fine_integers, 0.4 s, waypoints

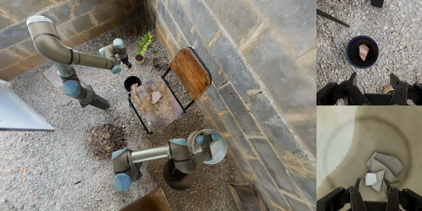R 753 -570 80, -10 -2 -99, -27 96 1, 50. L 464 453 419, -6 -5 -100, -24 97 -3, 73. Camera 387 -241 1620, 10 16 -98, 84 -54 -1
75329,-57014,7969,4086,-30074,137,4974,46448,45306,41889,3698,-30509,573,7341

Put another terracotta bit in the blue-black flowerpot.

75170,-56264,22433,4048,-30084,138,5019,46483,45347,41985,3682,-30523,553,7389
